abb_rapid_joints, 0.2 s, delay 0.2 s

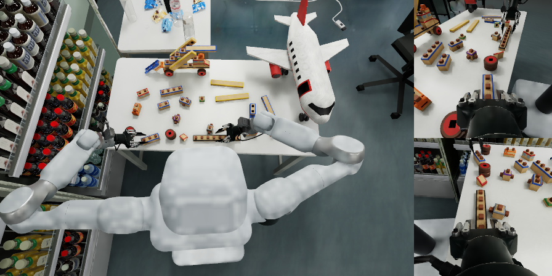R joints 10 26 -73 105 42 -9 -37, 378 -94 24, 3 70 -71, 100 -5 0, 47. L joints -35 -4 97 -100 -45 -2 46, 387 279 46, 20 -68 -71, -96 -27 -1, 41. Camera -27 -25 1216, 32 -1 -95, -6 -100 -1
T_ROB_R: MoveAbsJ [10.4,25.6,-72.9,104.9,42.5,-9.2,-36.7], vmax, fine, tool0;
T_ROB_R: g_MoveTo 47.0;
T_ROB_L: MoveAbsJ [-35.0,-3.9,96.8,-99.9,-44.9,-2.5,46.5], vmax, fine, tool0;
T_ROB_L: g_MoveTo 41.4;

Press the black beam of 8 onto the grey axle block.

T_ROB_R: MoveAbsJ [9.5,27.3,-73.2,104.1,42.5,-9.4,-35.2], vmax, fine, tool0;
T_ROB_R: g_MoveTo 42.9;
T_ROB_L: g_MoveTo 41.3;
